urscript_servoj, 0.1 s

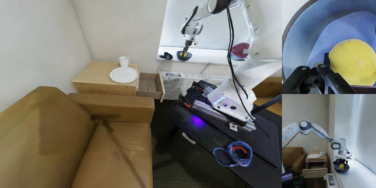R joints -19 52 -29 -86 29 130 -70, 518 -484 286, -1 -1 -100, -18 98 0, 61. Camera 95 635 674, 49 -50 -72, -67 -74 6
servoj([-0.3391, 0.9134, -0.5131, -1.4923, 0.5149, 2.2681, -1.2258])
rq_move(82)

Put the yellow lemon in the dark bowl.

servoj([-0.3614, 0.9400, -0.4994, -1.4543, 0.5336, 2.2626, -1.2504])
rq_move(196)
